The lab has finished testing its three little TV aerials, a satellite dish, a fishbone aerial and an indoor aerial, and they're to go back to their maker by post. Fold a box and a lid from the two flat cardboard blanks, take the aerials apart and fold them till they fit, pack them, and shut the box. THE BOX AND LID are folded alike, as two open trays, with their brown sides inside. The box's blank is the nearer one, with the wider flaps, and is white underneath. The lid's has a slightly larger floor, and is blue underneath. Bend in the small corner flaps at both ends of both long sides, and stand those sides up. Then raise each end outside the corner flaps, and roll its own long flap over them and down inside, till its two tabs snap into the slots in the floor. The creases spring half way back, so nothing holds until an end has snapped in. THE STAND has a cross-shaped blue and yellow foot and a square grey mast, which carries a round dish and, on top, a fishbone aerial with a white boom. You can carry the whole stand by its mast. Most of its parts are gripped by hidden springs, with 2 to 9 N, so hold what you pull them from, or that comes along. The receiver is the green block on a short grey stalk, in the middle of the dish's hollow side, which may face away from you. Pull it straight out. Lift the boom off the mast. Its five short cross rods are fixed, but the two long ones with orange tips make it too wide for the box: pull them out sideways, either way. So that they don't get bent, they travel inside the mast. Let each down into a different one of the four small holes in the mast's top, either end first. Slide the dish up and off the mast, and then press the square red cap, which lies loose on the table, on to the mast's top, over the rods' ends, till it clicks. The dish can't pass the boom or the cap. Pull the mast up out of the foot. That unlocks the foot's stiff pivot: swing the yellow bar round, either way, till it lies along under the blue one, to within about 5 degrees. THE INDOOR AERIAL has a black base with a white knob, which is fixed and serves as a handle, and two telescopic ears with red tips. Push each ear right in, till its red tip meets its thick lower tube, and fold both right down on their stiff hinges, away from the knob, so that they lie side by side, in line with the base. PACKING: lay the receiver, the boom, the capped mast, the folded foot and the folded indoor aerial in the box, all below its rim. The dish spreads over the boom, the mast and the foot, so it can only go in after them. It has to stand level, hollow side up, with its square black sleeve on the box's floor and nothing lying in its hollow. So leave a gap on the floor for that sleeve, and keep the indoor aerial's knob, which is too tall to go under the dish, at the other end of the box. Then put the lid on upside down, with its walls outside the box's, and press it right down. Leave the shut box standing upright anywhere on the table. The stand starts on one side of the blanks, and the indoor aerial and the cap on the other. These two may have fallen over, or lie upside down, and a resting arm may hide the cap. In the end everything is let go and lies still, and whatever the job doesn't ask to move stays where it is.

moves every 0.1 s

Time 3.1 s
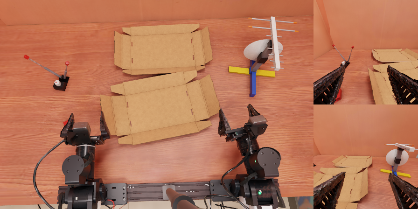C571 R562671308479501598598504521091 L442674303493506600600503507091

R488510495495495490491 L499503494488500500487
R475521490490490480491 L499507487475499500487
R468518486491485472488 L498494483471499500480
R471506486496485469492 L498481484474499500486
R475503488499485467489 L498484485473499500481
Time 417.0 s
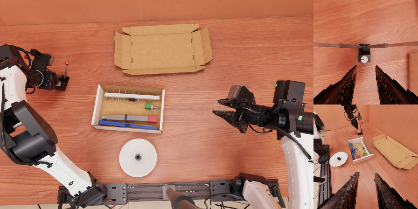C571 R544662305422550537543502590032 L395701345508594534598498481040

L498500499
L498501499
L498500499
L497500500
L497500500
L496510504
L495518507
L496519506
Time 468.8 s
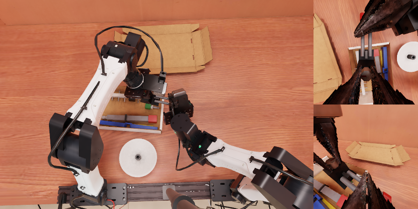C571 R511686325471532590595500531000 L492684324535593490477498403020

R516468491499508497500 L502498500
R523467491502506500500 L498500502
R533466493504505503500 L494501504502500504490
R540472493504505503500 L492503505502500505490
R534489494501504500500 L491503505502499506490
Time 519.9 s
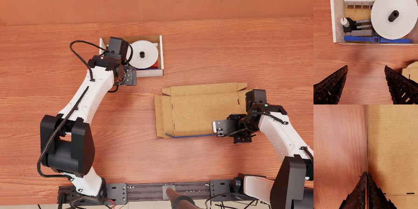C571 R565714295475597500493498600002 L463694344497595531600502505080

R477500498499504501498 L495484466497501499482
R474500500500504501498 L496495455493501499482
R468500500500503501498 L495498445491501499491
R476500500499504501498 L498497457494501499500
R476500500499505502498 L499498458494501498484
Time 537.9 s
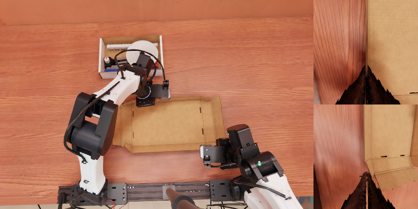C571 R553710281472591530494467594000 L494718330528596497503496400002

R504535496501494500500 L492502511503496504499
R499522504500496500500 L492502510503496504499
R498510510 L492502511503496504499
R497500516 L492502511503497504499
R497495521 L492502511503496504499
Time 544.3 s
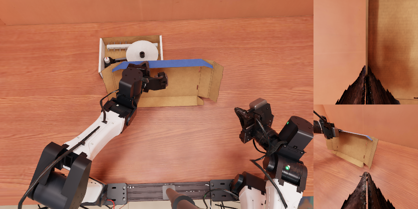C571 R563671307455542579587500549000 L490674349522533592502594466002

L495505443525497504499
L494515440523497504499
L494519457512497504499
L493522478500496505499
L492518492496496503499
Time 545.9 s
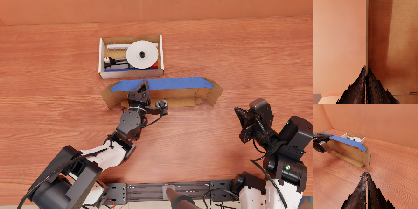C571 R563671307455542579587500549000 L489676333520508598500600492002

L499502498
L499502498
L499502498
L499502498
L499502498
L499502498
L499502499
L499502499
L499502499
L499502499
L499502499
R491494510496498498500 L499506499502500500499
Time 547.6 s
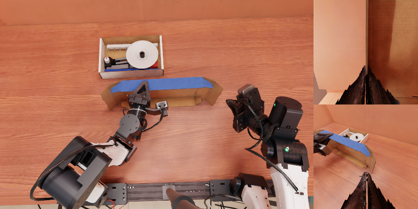C571 R556670314453553570584502554000 L489676333519501598500600499002

R490481517498500497500 L499514499496500501499
R491483515498500498500 L500514499496500501499
R493486513 L500514499496500501499
R493484512500500499500 L499514499496500501499
R493484511500500499500 L499514499496500500499
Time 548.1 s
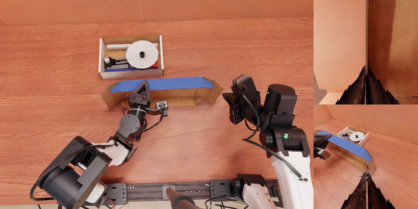C571 R553668318454558567583503555000 L489676332519501598499600499002

R492485510500499499500 L499514499496500500499
R492485510500499499500 L499514499496500501499
R493486509 L499514499496500501499
R494486508 L499514499496500501499
R496488505 L500514499496500500499
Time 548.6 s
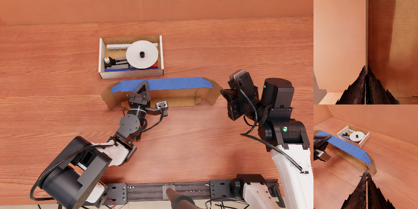C571 R552667320454561565583503556000 L489676332519501598499600499002

R496488504 L499514499496500501499
R496488504 L499515499496500501499
R496488504 L499514499496500501499
R496488504 L500514499496500501499
R496488504 L499514499496500500499
R497491503 L499514499496500500499
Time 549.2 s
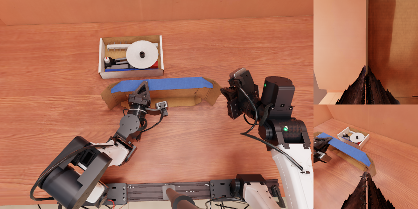C571 R551665321454560566583502556000 L489676332518501598499600499002

R498495502 L499514499496500501499
R499499501 L500514499496500501499
L500514499496500500499
L499514499496500501499
L499514499496500501499
L499514499496500500499
L500514499496500501499
R494503510 L499514499496500501499
R489506520 L499514499496500500499
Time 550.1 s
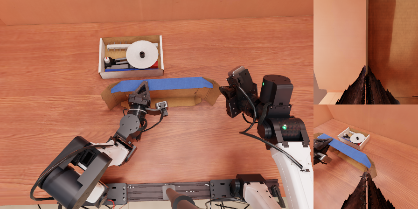C571 R549665323453559566582502557000 L489676332518501598499600499002

R486509527 L499514499496500500499
R486510529 L499514499496500501499
R490518519 L500514499496500501499
R495526509 L499514499496500501499
R497535500498502499500 L499514499496500501499
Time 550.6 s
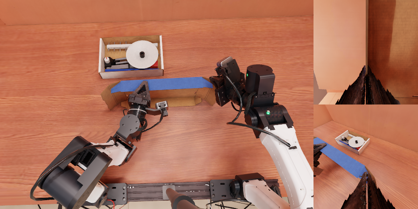C571 R544669332453557567582500557000 L489676332518501598499600499002

R498547494495502499500 L499514499496500501499
R497549494495501499500 L500514499496500501499
R498548494496501499500 L499514499496500501499
R504521489496501499500 L499514499496500500499
R511495482495501499500 L499514499496500500499
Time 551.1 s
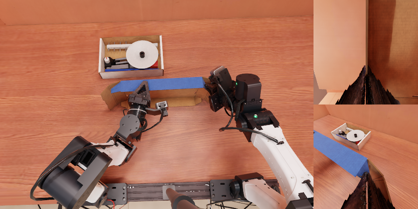C571 R543682330454561564583502556000 L489676332518501598499600499002

R515471481 L499515499496500501499
R515449488505500501500 L500514499496500501499
R522453498511494504514 L499514499496500501499
R529470502513488507509 L499514499496500500499
R537493508514478510520 L499514499496500500499
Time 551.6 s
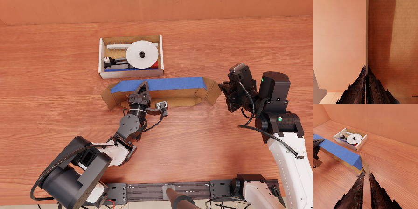C571 R554669328452557567583504555013 L489676332518501598499600500002

R536505511517469513513 L499514499496500501499
R526516513520468513516 L500514499496500501499
R515517513523469513510 L499514499496500501499
R499525511520477509505 L499514499496500501499
R491534511517486505500 L500514499496500500499
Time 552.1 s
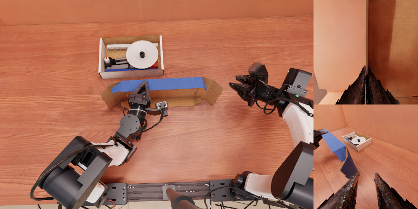C571 R566681337429539559565502576032 L489676332518501598499600500002

R489525501510493504500 L499514499496500501499
R490520490499496505500 L499514499496500501499
R492509490497497505500 L500514499496500501499
R493505491498497504500 L499514499496500501499
R494505492498497504500 L499514499496500500499
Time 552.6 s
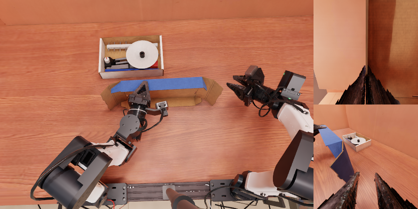C571 R565685338427535559562499578032 L489676332518501598499600500002

R494506492498498504500 L500514499496500500499
R495505493499498503500 L499514499496500501499
R495505492499498503500 L499514500496500501499
R495505492499498503500 L499514499496500501499
R495505493499498503500 L500514499496500500499
R495505493499498503500 L499514499496500500499
R495505492499498503500 L499514499496500501499
R495505492499498503500 L499514499496500501499
R495505493499498503500 L499514499496500501499
R495505493499498503500 L499514499496500501499
R495505492499498503500 L499514499496500500499
R495505492499498503500 L499514499496500500499
R495505492499498503500 L500514499496500501499
R494505492499498503500 L499515499496500501499
R495505493499498503500 L499514499496500500499
R496504494499498503500 L500514499496500501499
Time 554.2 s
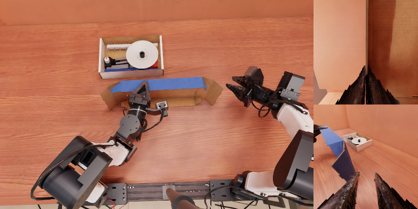C571 R565686338427535558562500578032 L489676332518500598499600500002

R496503495 L499514499496500501499
R496504495 L499514500496500500499
R496504495 L499514500496500500499
R497504495 L499514499496501501499
R487506493 L499514499496500501499
R477507490499498502500 L500514499496500501499
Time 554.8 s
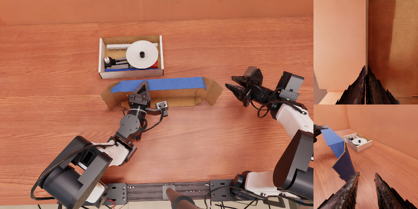C571 R563686337425534557561499579032 L489676332518500598499600500002

R469509487497498503507 L499514500496500500499
R470506487496500503507 L499514499496501500499
R472504488496501503507 L499514499496501501499
R473506488495502503500 L500514499496501501499
R476506486494489503500 L500514500496500500499
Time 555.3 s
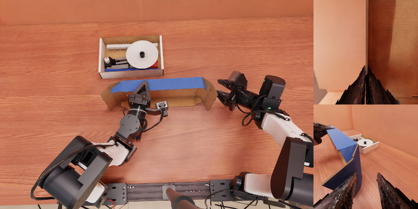C571 R551689334423533554558502582041 L489676332518500598499600500002

R480504484494477502500 L500514500496500500499
R481498487502466502505 L500514500496501501499
R480489491514459503505 L500514500496501501499
R476486493523460504506 L500514500496501500499
R472486495528461505500 L500514500496501500499
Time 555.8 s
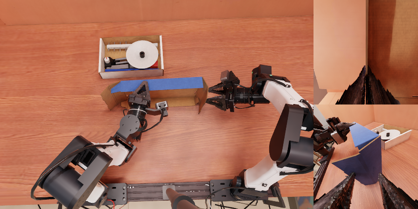C571 R543690325407536511522528594049 L489676332518500598499600500002

R479490500529473504500 L500514499496501501499
R490495505528485504500 L500514499495501501499
R496494503519494503500 L500514500496501500499
R496494502510497504500 L501512500496501500499
R496494502506498504500 L501513499496501500499
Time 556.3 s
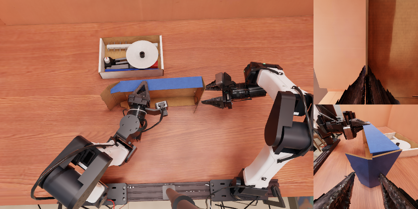C571 R540690325406534501504507600049 L488676332517500598500600500002

R496494502504499504500 L501512499496502500499
R496495501503499504500 L501513499496502500499
R496495501502500504500 L502512499496502500499
R496495501502500504500 L501513499496501500499
R496495501502500504500 L501512499496502500499
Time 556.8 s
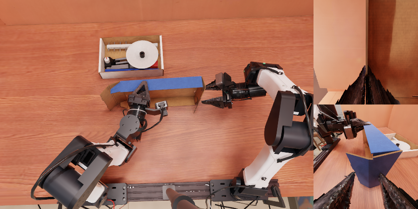C571 R540690326406534501503506600049 L488676332517500598500600500002

R496495501502500504500 L501512499496502500499
R496495501502500504500 L501512499496502500499
R496495501502500504500 L501512499496502500499
R496495501502500504500 L501513499496502500499
R496495501501500503500 L501513499496501500499
R497496501 L501513499496501500499
R497497500 L501513499496502500499
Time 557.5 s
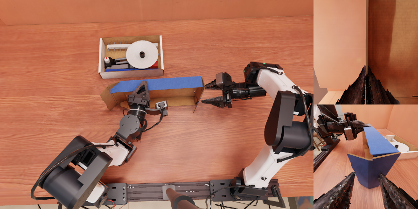C571 R540689326405532502503504600049 L488676332517500599500600500002

R497498500 L502513499496502500499
R498498500 L502513499496502500499
R497498500 L502513499496502500499
R497498500 L502513499496502500499
R498498500 L502513499496502500499
R498498500 L502513499496502500499
R498498500 L502513499496502500499
R498498500 L502513499496502500499
R494498503501513501500 L502513499496502500499
R490498506501527500500 L502513499496502500499
R489491497488538502500 L502513499496502500499
R491492496477546507500 L503513499496502500499
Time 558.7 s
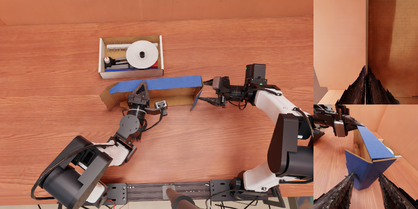C571 R537689330408532525519480596050 L488676333516500599500600500002

R493498500476552509493 L503513499496503500499
R495500504477558511493 L504513499496503501499
R498501508479561513490 L505513499496504500499
R502503511481561515494 L507513499496505500499
R507504512486557514493 L509513498496506500499
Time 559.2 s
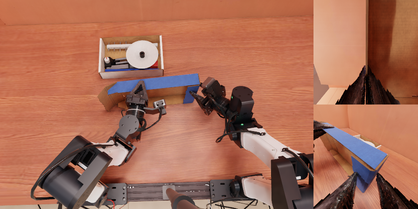C571 R533688333436533570571490570038 L486676333512500599500600500002

R511505512491554511495 L511512498496508500499
R515505511495554508494 L512512498496510500499
R518505510497554506500 L515512497496512500499
R520504508499540505500 L516512497496513500499
R520502506500527504500 L516512496496513500499
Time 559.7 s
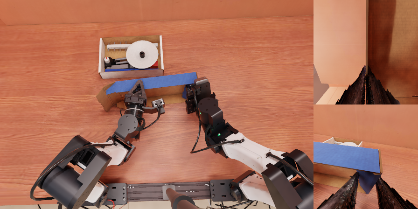C571 R531689336476535591596496527032 L484676333511500599499600500002

R521501505500517503500 L517512496496513500499
R519498505501513502500 L517512496496512500499
R518497506502512502500 L516512495496512500499
R518496506502511501500 L516512495496512500499
R518496506502511501500 L516512495496512500499
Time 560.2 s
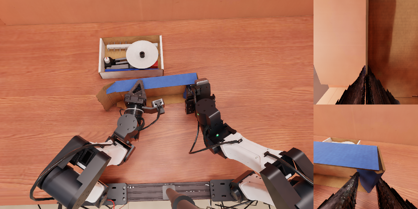C571 R531690335479536591597498523032 L484676333512500599499600500002

R517495506502511501500 L516512495496512500499
R517495506503511501500 L516512495496511500499
R517495506503510501500 L516512495496511500499
R517495506503510501500 L516512495496511500499
R517495506503510501500 L516512495496511500499
R517495506503510501500 L516512496496511500499
R517495506503510501500 L516512495496511500499
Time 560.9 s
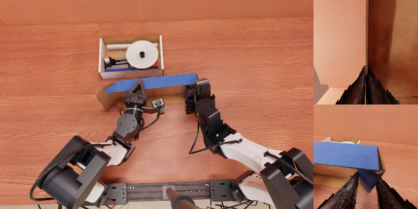C571 R532691335480536591597498523032 L484676333513500599499600500002

R517495506503510501500 L516512495496511500499
R516495506503510500500 L516512495496511500499
R514495504502508500500 L516512496496511500499
R512495504502507500500 L516512495496511500499
R512495504502507499500 L516512495496511500499
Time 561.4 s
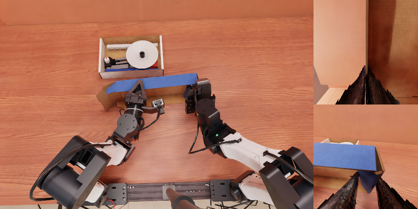C571 R532691336481536591598499520032 L485676333513500599499600500002

R512495504502507499500 L516512495496511500499
R512495504502507499500 L516512496496511500499
R512495504502507499500 L516512496496511500499
R512495504502507499500 L516512496496511500499
R512495504502507499500 L516512495496511500499
R510495503502506499500 L515512496496510500499
R508495503502504500500 L514512496496509500499
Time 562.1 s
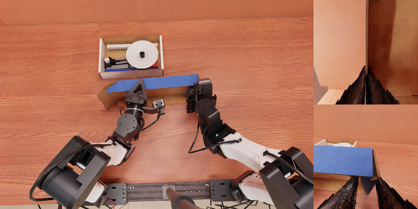C571 R534690336485535592599498516032 L485676333515500599499600500002

R505496502 L513512496496509500499
R503496502 L512512496496508500499
R503496502 L512512496496508500499
R503496502 L512512496496508500499
R503496502 L512512496496508500499
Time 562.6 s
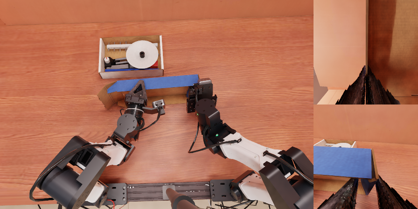C571 R534690336486535593599498515032 L486676333515500599499600500002

R503496502501501500495 L512512496496508500499
R502496502501501500495 L512512495496508500499
R502496502501501500493 L511512495497508500499
R502496502501501500495 L511512495496508500499
R502497501501500500493 L511512495496507500499
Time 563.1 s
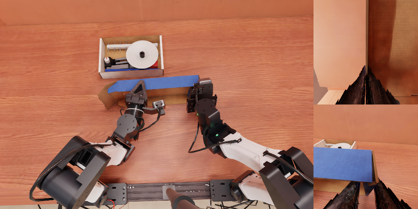C571 R535690336486535593599498515022 L486676333516500599499600500002

R502497501501500500495 L511512494496507500499
R501497504 L510512494496507500499
R501497507 L510512494496507500499
R500497510 L510512494496507500499
R498498509 L510512494496507500499
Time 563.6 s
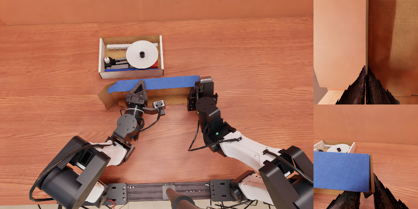C571 R535689338488534593599498514019 L486676333516500599499600500002

R498499506500499500494 L510512494496507500499
R498500504500499500494 L510512493496507500499
R499500503500499500493 L510512493496507500499
R501500503500500499495 L510512493496507500499
R500500503 L510512494496506500499
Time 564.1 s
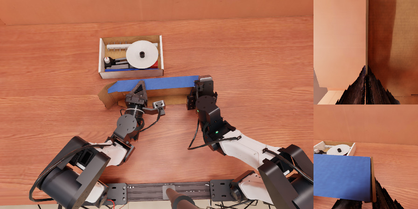C571 R535689338487534593599499514012 L486676333517500599500600500002

R500500502 L510512494496506500499
R500500502 L510512494496507500499
R500500503 L510512494496507500499
R500500502500499499495 L510512494496506500499
R500500502 L510512494496507500499
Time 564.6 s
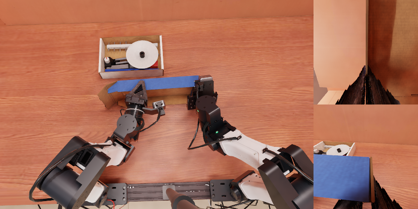C571 R535689339487534593599499514010 L486676333517500599500600500002

R499500502 L510512494496506500499
R498500502 L510512494496507500499
R498500502 L510512494496506500499
R498500502 L510512494496507500499
R498500502500499499491 L510512494496507500499
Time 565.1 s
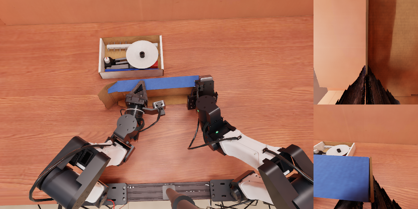C571 R535689339487534593599499514009 L486676333517500599500600500002

R498500502500499499491 L510512494496507500499
R498500502500499499491 L510512494496506500499
R498500502 L510512494496506500499
R498500502 L509512494496506500499
R498500502500498498492 L509512494496506500499
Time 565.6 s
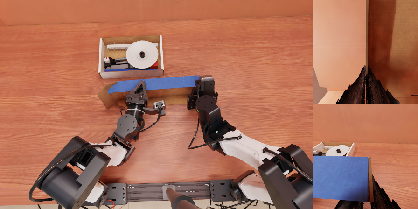C571 R535689339488534593599501512008 L486676333517500599500600500002

R497500502500498498492 L509512494496506500499
R497500502501498498492 L509512494496506500499
R497500502500497498492 L509512494496506500499
R497500501500497497492 L509512494496506500499
R497500502500497497492 L509512495496506500499
R497500502500497498492 L509512494496506500499
R497500501500497498492 L509512494496506500499
R497500501500497497492 L509512494496506500499
R497500502500497497492 L509512495496506500499
R497500502500497498492 L509512495496506500499
R497500501500497498492 L509512494496506500499
R497500501500497497492 L509512494496506500499
R497500501500497497492 L509512495496506500499
R497500501500497498492 L509512494496506500499
R497500501500497498492 L509512494496506500499
R497500501500497497492 L509512495496506500499
R497500501500497497492 L509512495496506500499
R497500501500497498492 L509512494496506500499
R497500502500497498492 L509512494496506500499
R497500501500497497492 L509512495496506500499
R497500501500497497492 L509512495496506500499
R497500501500497498492 L509512495496506500499
R497500502500497498492 L509512494496506500499
R497500502500497497492 L509512494496506500499
R497500501500497498492 L504506497498503500499
R497501500500498498492 L500500500500500500499
R498501500500498498492 L500500500500500500514
R498501499 L500500500500501500514
R498501499 L500500500500501500525
R497502498 L501497501501500499515
R496502498500497499492 L495493478502500498507
